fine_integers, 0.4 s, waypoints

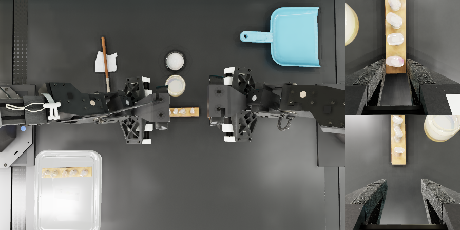R 41 -90 80, 1 53 -85, 100 -1 0, 39. L 33 44 14, -1 -51 -86, -100 0 1, 20. Camera 1 -4 778, 3 1 -100, -1 -100 -1
4136,-9014,7983,-19168,-18929,-5516,3913,3318,4445,1440,19188,-19128,5148,2014

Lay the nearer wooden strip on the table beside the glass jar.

3141,-9361,7647,-19009,-18964,-5566,3772,3394,4174,1201,19047,-19112,5292,0
